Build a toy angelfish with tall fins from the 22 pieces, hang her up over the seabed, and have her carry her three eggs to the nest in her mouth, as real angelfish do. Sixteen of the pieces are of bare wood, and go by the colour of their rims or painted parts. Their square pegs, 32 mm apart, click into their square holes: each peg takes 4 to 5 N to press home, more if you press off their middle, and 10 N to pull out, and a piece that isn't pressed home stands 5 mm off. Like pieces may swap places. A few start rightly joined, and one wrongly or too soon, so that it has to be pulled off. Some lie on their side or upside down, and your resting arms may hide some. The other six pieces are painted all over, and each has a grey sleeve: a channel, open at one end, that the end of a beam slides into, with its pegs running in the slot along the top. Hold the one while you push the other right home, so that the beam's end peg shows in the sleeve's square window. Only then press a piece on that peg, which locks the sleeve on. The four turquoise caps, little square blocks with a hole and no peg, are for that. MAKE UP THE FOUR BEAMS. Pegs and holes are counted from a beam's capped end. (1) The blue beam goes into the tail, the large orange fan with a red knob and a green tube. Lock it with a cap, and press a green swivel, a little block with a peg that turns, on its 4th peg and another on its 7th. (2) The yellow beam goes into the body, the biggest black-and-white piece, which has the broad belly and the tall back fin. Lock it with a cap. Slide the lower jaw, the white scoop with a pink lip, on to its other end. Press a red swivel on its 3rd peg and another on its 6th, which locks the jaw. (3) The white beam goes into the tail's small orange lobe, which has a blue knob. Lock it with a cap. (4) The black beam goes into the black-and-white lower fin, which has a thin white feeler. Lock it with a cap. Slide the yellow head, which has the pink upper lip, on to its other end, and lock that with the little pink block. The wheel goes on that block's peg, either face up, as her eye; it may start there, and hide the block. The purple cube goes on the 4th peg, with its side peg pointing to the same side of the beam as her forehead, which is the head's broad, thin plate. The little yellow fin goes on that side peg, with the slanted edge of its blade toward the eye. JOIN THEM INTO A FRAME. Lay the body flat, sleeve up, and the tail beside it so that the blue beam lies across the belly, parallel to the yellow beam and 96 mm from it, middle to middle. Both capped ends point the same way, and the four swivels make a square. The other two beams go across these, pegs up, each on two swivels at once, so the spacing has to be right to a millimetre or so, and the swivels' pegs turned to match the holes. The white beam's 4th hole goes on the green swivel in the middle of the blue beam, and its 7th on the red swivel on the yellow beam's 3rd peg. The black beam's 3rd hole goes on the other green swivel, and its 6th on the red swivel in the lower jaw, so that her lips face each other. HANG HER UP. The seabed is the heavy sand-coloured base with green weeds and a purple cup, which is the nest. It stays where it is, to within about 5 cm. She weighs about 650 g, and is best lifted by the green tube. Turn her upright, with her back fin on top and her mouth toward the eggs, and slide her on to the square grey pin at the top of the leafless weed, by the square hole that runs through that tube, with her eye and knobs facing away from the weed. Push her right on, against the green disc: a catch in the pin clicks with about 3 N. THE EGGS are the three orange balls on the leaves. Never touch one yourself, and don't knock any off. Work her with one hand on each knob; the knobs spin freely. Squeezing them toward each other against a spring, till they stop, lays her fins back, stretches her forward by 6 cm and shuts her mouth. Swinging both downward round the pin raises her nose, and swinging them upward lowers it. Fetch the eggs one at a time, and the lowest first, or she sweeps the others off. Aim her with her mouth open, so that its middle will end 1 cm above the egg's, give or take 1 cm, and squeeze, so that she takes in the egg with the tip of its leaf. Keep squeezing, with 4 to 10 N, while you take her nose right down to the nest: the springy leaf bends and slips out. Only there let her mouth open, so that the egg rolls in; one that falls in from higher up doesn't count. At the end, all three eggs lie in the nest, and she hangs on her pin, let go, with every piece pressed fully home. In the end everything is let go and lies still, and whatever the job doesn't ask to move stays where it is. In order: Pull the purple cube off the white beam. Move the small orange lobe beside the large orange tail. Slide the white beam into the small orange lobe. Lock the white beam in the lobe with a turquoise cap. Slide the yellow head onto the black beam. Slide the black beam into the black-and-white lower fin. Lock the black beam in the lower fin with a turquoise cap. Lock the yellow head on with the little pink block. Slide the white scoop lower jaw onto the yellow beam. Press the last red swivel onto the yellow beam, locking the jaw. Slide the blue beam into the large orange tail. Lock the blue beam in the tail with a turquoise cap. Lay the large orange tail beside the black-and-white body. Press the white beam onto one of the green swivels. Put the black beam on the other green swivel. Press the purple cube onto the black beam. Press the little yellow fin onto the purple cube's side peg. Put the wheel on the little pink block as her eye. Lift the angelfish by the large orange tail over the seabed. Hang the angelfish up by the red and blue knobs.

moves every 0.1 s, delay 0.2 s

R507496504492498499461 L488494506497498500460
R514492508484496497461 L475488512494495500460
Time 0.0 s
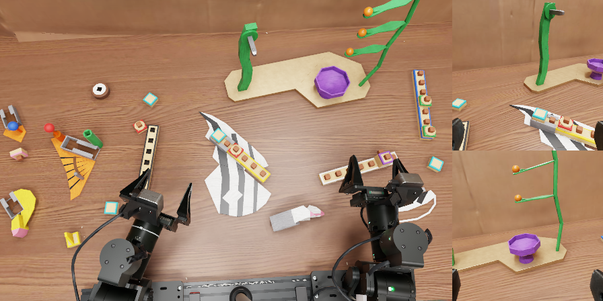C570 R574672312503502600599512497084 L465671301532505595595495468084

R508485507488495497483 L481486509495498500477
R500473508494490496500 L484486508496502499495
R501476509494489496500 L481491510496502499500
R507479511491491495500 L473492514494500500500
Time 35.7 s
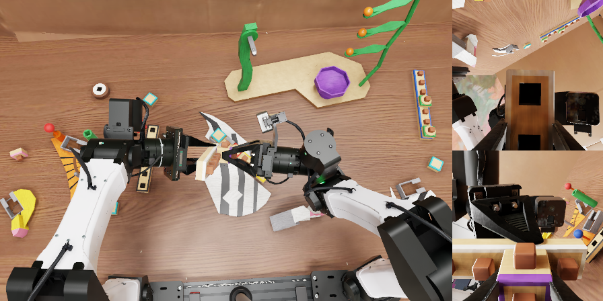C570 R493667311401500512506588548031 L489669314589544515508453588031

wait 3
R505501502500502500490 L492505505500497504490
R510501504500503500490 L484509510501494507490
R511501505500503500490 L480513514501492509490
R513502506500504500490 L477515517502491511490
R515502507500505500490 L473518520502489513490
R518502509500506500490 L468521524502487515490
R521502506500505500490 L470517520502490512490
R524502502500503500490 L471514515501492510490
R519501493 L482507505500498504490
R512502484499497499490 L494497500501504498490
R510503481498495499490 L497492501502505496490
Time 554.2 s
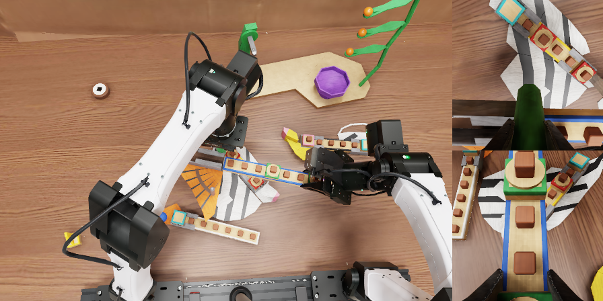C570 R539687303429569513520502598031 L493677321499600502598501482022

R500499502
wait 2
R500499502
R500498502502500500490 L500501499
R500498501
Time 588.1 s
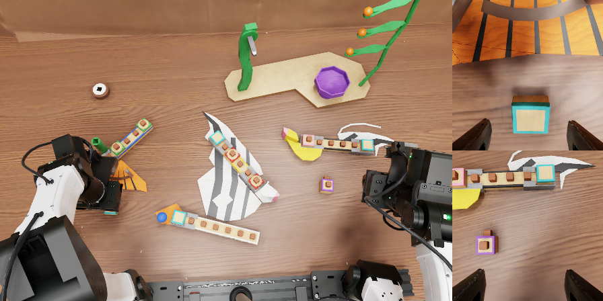C570 R578682301505587550599501488058 L420716296499600500600501497056

L501509499
L501510499
L502508498
L502507499
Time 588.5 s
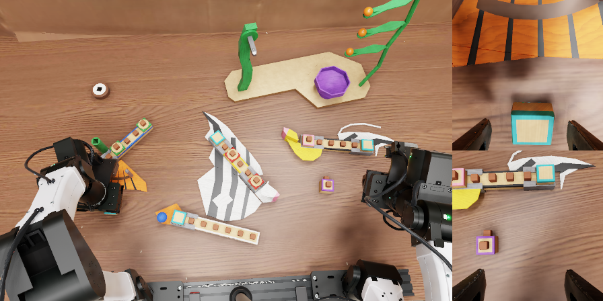C570 R578682301505587550599501488058 L420719296499600500600501498056

L501506499
L501506499
L502504499
L502503499
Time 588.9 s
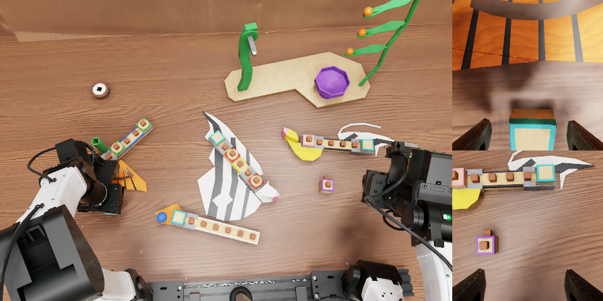C570 R578682301505587550599501488058 L420720296499600500600501498056

L501502499
L501502499
L501502499
L501502499
L501502499
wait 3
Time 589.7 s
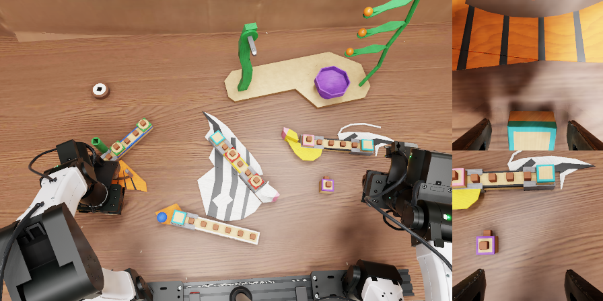C570 R578682301505587550599501488058 L420721295500600500600500498056

hold
L501500500500500500460
L500500500500500500460
L500500500500500500466
L500500501500500500471
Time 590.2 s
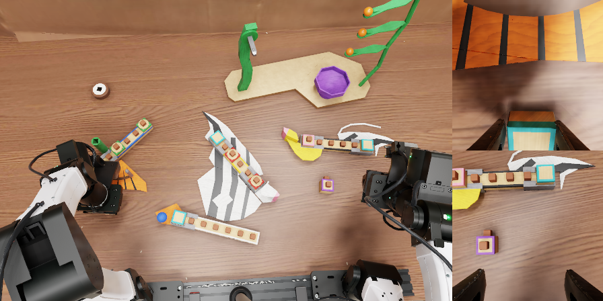C570 R578682301505587550599501488058 L420721295500600499600500498030

L500500501500500500471
L500499501500500500471
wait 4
L498478507502501501490
L495457512504503502490
L492444519507510503490
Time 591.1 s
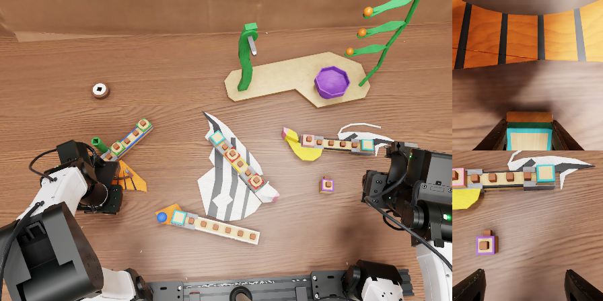C570 R578682301505587550599501488058 L421719294501600496600499497030

L490440524509517504490
L490448522506523503490
L490455522504526502490
L487465529504527502490
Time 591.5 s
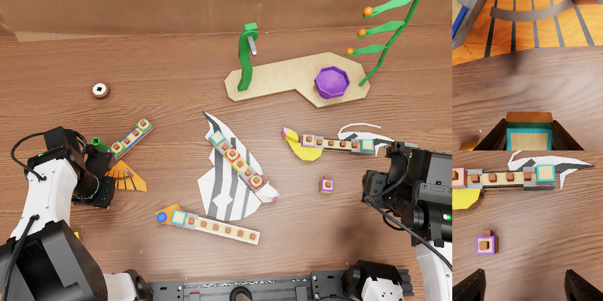C570 R578682301505587550599501488058 L419705298500600499599500485030

L484475535502528502490
L482490537500528501490
L482497536499528501490
L488498524499520501490
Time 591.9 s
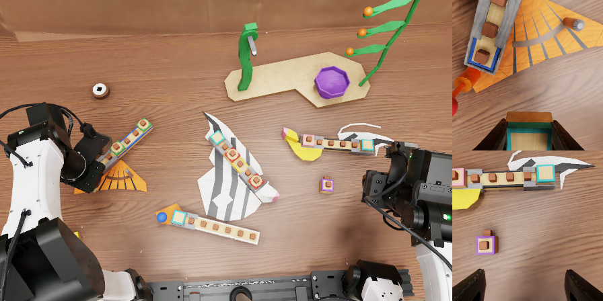C570 R578682301505587550599501488058 L414697309500600501590501457030

L489502520499520501490
L490505519500519501490
L491506518500517501490
L493508511500513501490
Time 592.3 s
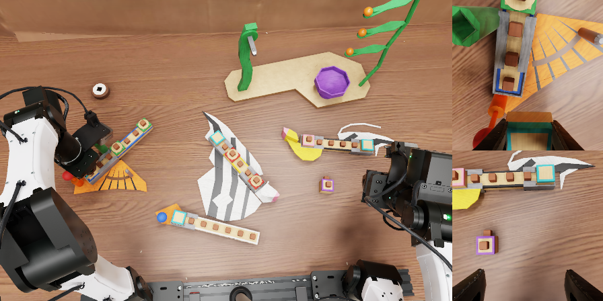C570 R578682301505587550599501488058 L411699315500600499581500442030

L494508508502509501490
L495508506502506501490
L497507501500504501490
L499509498
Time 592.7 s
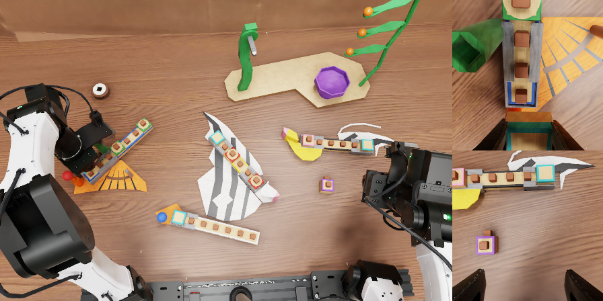C570 R578682301505587550599501488058 L409702318499600500574501433030

L499510497
L499511498
L499512497
L499512497
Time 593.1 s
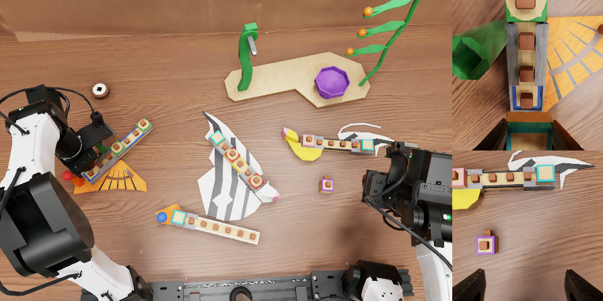C570 R578682301505587550599501488057 L408705318499600500573501432030

L499509497
L499506497
L499503498
L499503498
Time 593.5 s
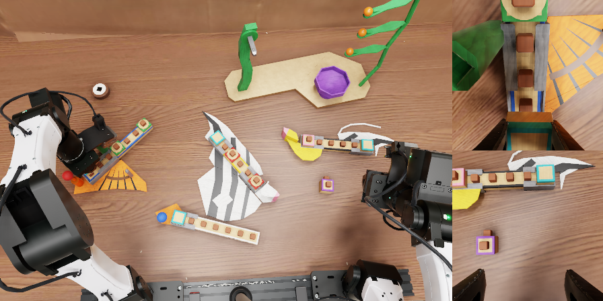C570 R578682301505587550599501488057 L408707317499600500573501432030

L500503498
L500503498
L500503498
L499502498
L499502499
L499502499
L500502499
L500502499
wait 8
L498503499500499499490
L497506499
L497508498
L498508498
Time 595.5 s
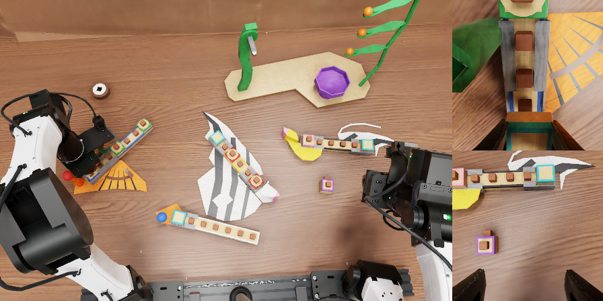C570 R578682301505587550599501488057 L407708317499600499574500432030

L498507499501499499490
L498507499
L499505499
L501503500
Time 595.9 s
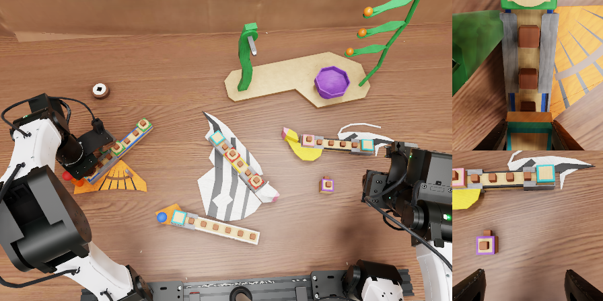C570 R578682301505587550599501488057 L406711316498600500574501433030

hold
hold
hold
hold
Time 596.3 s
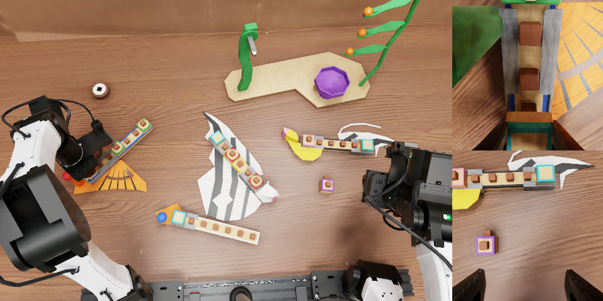C570 R578682301505587550599501488057 L406712316499600500574501433030

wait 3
L502501501
L502502501500501500490
L502502500
L502501500
hold
hold
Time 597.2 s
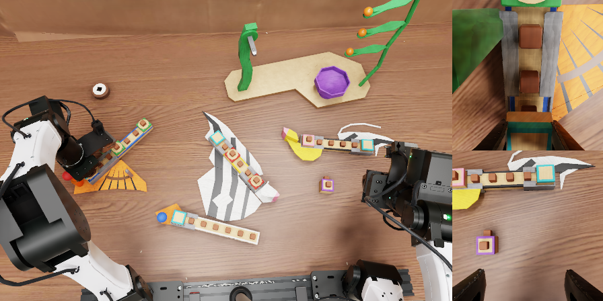C570 R578682301505587550599501488057 L406712316499600500574501433030

hold
L502501500
L503503501
L502503500
L502502500
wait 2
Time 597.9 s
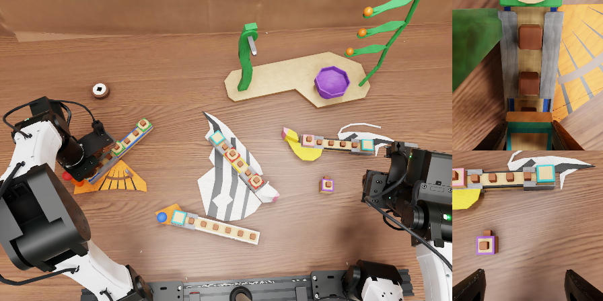C570 R578682301505587550599501488057 L406713316499600500574500433030

hold
L501502500499500499490
L501505500
L501506500
L501507501
L501507501
L501507500
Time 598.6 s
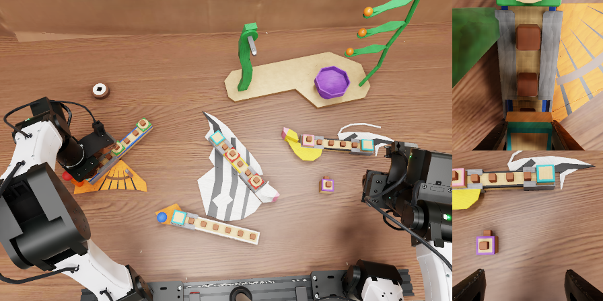C570 R578682301505587550599501488057 L406713316499600499574500433030

L501505498
L501501498
hold
hold
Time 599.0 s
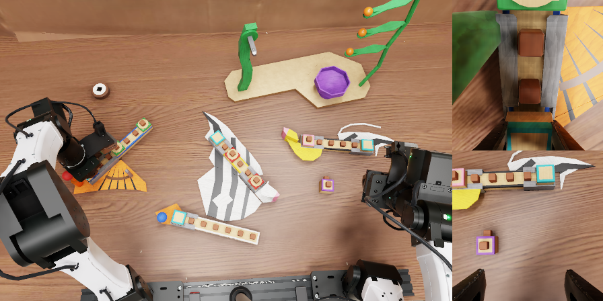C570 R578682301505587550599501488057 L406715316500600499574500433030

L501501499
hold
L501501498
L501501499
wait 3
L503513492496500499490
L505525486493500497490
L505524486493500497490
L506526481491500497490
L508533476488500496490
L507531478489500496490
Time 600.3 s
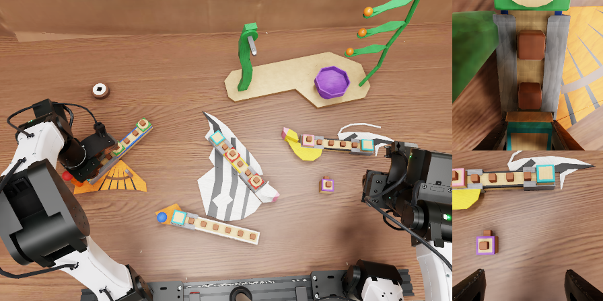C570 R578682301505587550599501488057 L406716316500600499574500433033

L507531478489500496490
L507531479489500496490
L508531479489500496490
L506523484492500497490
L504516489494500498490
L502509495497500499490
L501502500499500500490
L501503498
L501504498
L501504498
L501504498
L501504498
L501504498
L501504498
L501504497
L501504498
L501504498
L501504498
L501504498
L501504498
L501504498498500500529
L501504498498500500529
L501503498499500500523
hold
L500496501
L499496502
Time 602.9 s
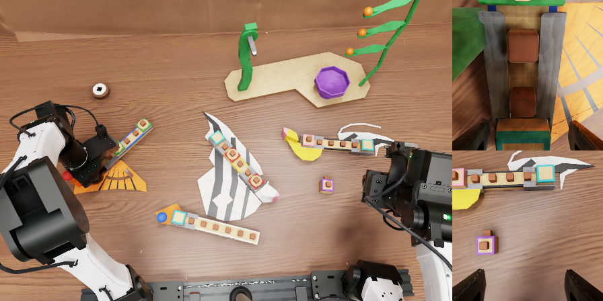C570 R578682301505587550599501488057 L407718315501600497574497433058

L499495503
L498495504
L498495504
L499495504
L498495504
L498495504
L498495504
L498495504
L498495504
L499495503
L499495503
L499495503
L499495503
L499484503
L499474503
L498464505
L496456509504500502500
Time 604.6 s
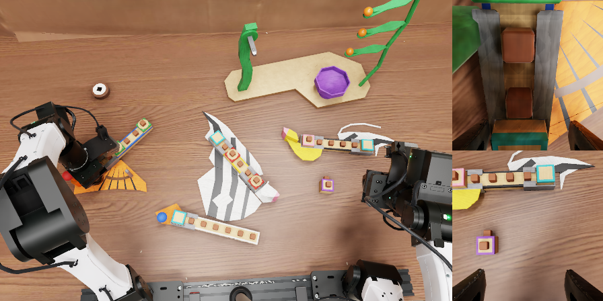C570 R578682301505587550599501488057 L407718314502600495574495433058

L496463510506500503500
L495474511506500503500
L497483507504500502500
L498486506504500502500
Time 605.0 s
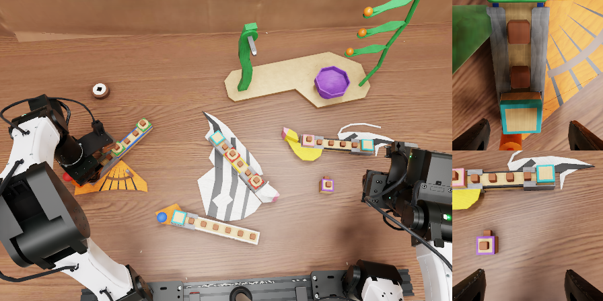C570 R578682301505587550599501488057 L407710315502600495574496433058

L498486506504500502500
L498486505503500502500
L498486505503500502500
L498486505504500502500
L498486505504500502500
L498486505503500502500
L498486505504500502500
L498486506504500502500
L498487505503500502500
L498486505503500502500
L498486506504500502500
L498486506504500502500
L498486506503500502500
L498486506503500502500
L498486506504500502500
L498486506504500502500
L498487505503500502500
L498487506503500502500
L498487506503500502500
L498486506503500502500
L498487506503500502500
L498487505503500502500
L498487505503500502500
L498487505503500502500
L497487505503500502500
L497487505503500502500
L498488505503500502500
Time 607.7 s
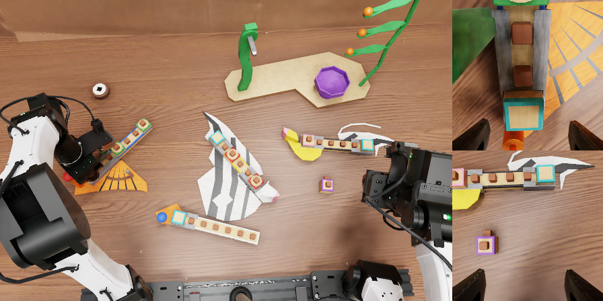C570 R578682301505587550599501488057 L407710315501600495574496433058

L498488504503500502500
L498489504503500502500
L498488504503500502500
L498489504503500502500
L498489504503500502500
L498489504503500502500
L498489504503500502500
L498489504503500502500
L498490504
L498494503
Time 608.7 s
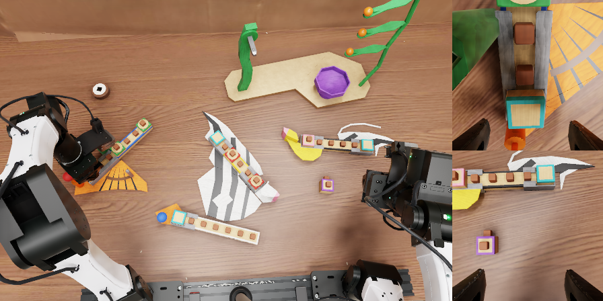C570 R578682301505587550599501488057 L407708316501600497574498433058

L499497501
hold
hold
L500491501504494498489
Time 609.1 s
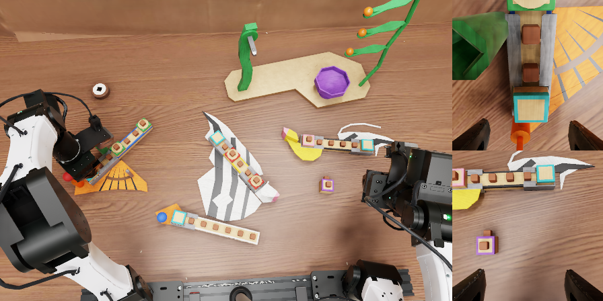C570 R578682301505587550599501488057 L407707316500600498574499433058

L500482501509488497489
L501475503513482495494
L503475503514479493500
L505482503513478490500
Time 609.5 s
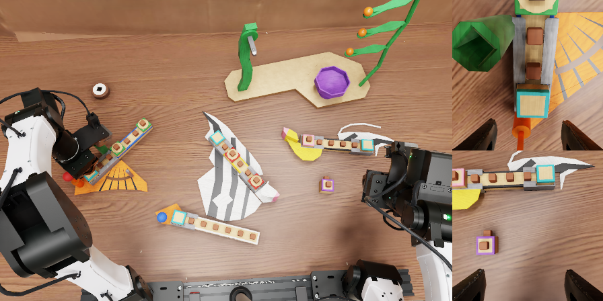C570 R578682301505587550599501488057 L407701318499600506578505438048

L507487505512478489500
L509490510512477489500
L510491513513477489500
L511497516513477489500
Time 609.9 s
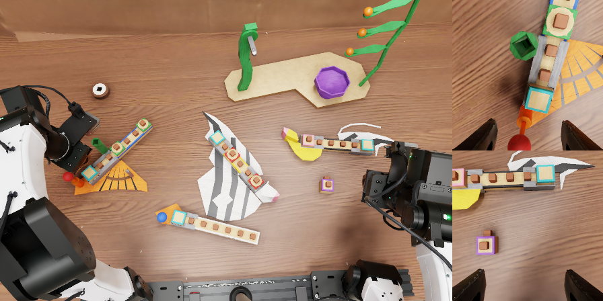C570 R578682301505587550599501488057 L407693321501598522589509456047

L513502518512477488500
L515506518511477488500
L517508519511478487500
L516513515511478488500
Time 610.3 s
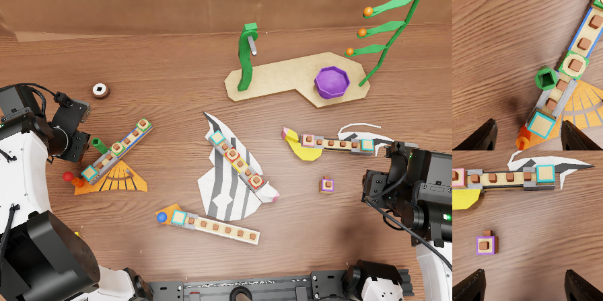C570 R578682301505587550599501488057 L408690329498592539597510479047

L513517511511478488500
L510517502506484489500
L507518497501489491500
L505517497500494494500
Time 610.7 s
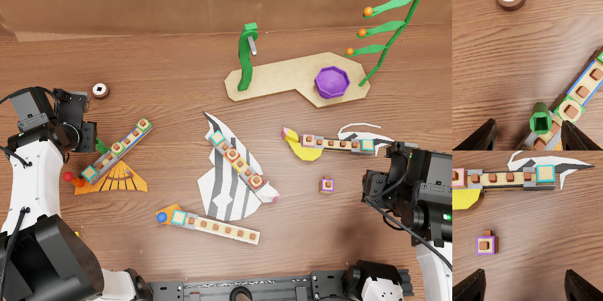C570 R578682301505587550599501488057 L410692335495586552600505501047

L505518497501496495500
L505517496499498496500
L505517495499499496500
L504516497499500497500
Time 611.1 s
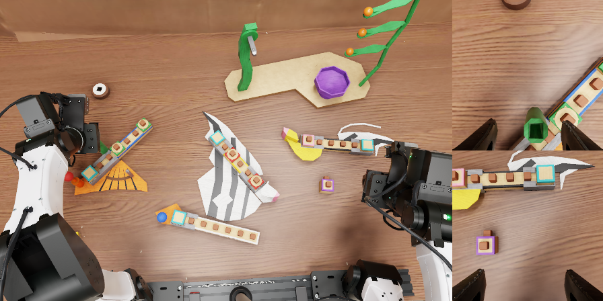C570 R578682301505587550599501488057 L410694335495585553600503506047

L505519496498500497500
L505520496498501497500
L505520496498501497500
L505519495497501497500
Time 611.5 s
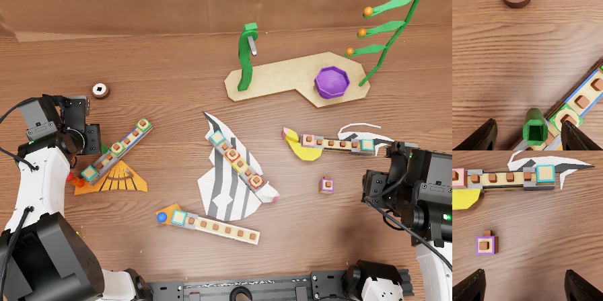C570 R578682301505587550599501488057 L410695336494584554600503506047

L505517495497501497500
L505517496497501497500
L505517495497501497500
L505517495497501497500
L505517495497501497500
L505516496497501497500
L504516496497501497500
L504514497497501497500
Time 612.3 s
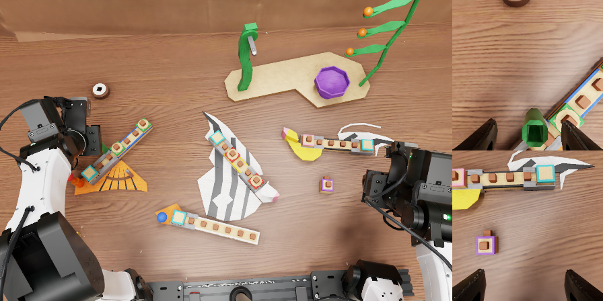C570 R578682301505587550599501488057 L411696335494584554600503506047

L504514497497500497500
L503514497497500497500
L503514497497500497500
L503514497497501497500
L503514497497500497500
L503514497497500497500
L503513497497500497500
L503514497497500497500
L503514497497500497500
L503514497497501497500
L503514497497501497500
L503514497497500497500
L502514496497500498500
L502514497497500498500
L502514497497500498500
L502513497497500498500
L502514497497500498500
L502514497497500498500
L502514497497500498500
L502514497497500498500
L502514497497500498500
L502512496497500498500
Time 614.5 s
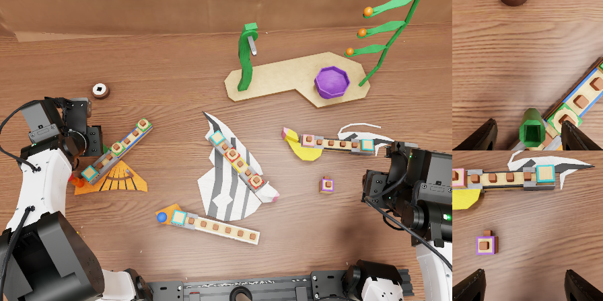C570 R578682301505587550599501488057 L411697335495584554600502506047

L502507498
L501502500
hold
hold
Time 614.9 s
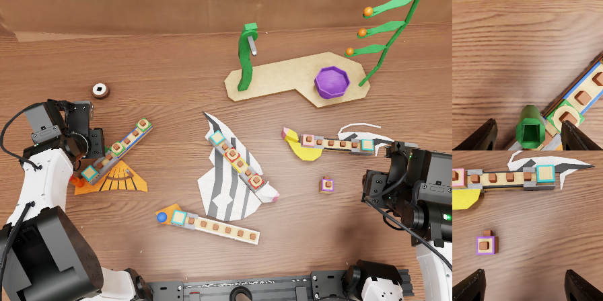C570 R578682301505587550599501488057 L411699334496585552600501506047

L501508500
L501515500500500498500
L502521498
L503520497499499497500
L502516497
L501509498
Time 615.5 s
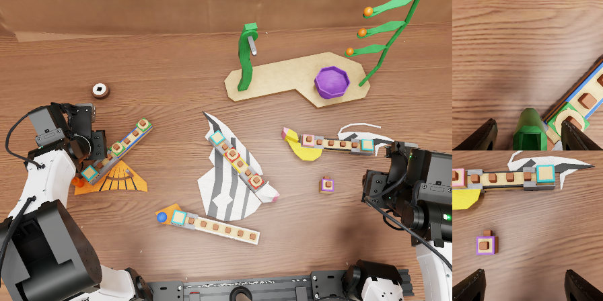C570 R578682301505587550599501488057 L412705335497585552600500506047

L500507499
L500508500
L500510499
L501509498
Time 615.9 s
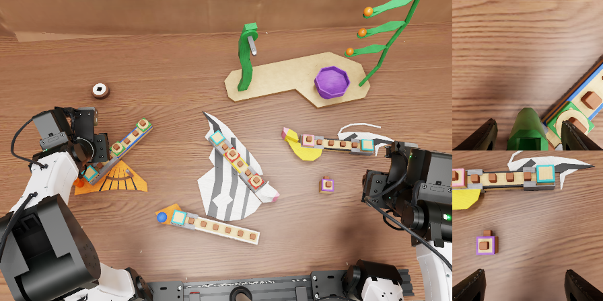C570 R578682301505587550599501488057 L412707335497585553600499507047

L501507498
L500506499
L500505499
L500505499
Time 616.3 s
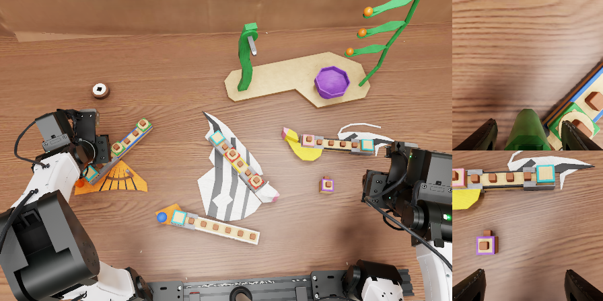C570 R578682301505587550599501488057 L412710334497585553600499507047

L500503500500500499460
L500502500500500500460
L500501499500500500476
L500501499500500500479
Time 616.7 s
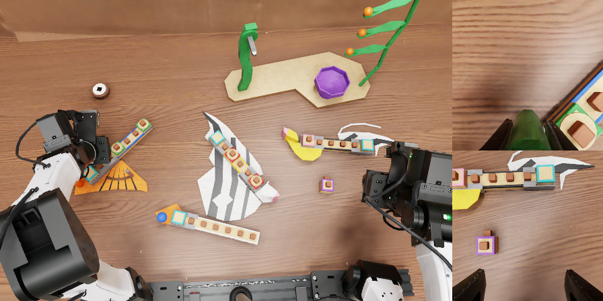C570 R578682301505587550599501488057 L412710334497585553600499507022

L500501499500500500479
L500502499500500500479
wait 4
L500501499
L500501498
L500501499
L500501499
L500501499
hold
L500501499
L500501499
L500501499
L498478503501502500490
L497454507503503501490
L501442509505511502490
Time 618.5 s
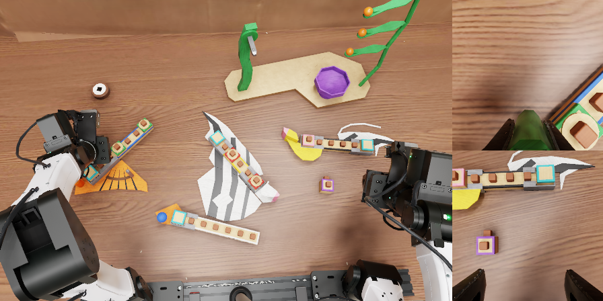C570 R578682301505587550599501488057 L413710333499587550600497507022

L503433514510518504490
L511435516512524505490
L518443511511527504490
L526456505509528504490
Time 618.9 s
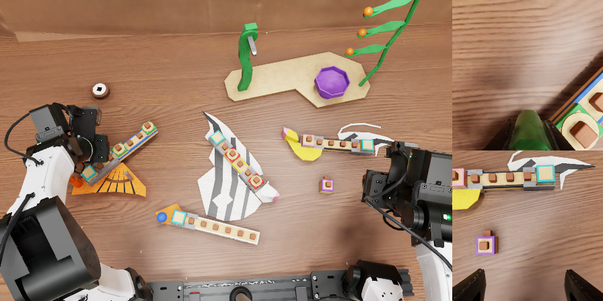C570 R578682301505587550599501488057 L417700332509588547599495491022

L532462504509529503490
L537468504509529503490
L538470505510529502490
L538473503510529502490
